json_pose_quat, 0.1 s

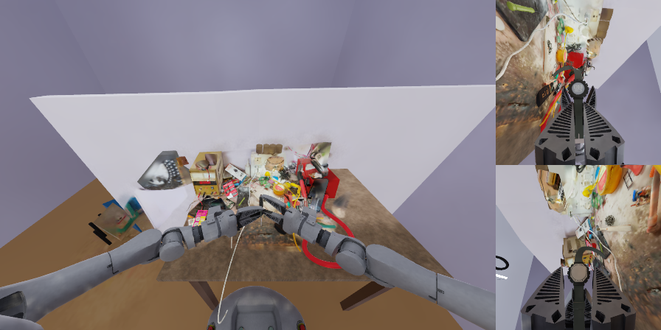R 466 -44 151, 68 73 -11, -18 2 -98, 72. L 422 -19 157, 41 -91 -8, 17 -2 99, 19. Base. Camera 54 26 663, 82 0 -58, -1 -100 -2
{"right": {"position": [0.466, -0.044, 0.151], "rotation": [0.637, -0.673, 0.319, -0.199], "gripper": 0.072}, "left": {"position": [0.422, -0.019, 0.157], "rotation": [0.670, 0.707, 0.207, 0.093], "gripper": 0.019}, "base": [0.000, 0.000, 0.000]}

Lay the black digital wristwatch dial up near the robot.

{"right": {"position": [0.463, -0.051, 0.154], "rotation": [0.637, -0.672, 0.318, -0.201], "gripper": 0.075}, "left": {"rotation": [0.671, 0.706, 0.207, 0.092], "gripper": 0.013}}
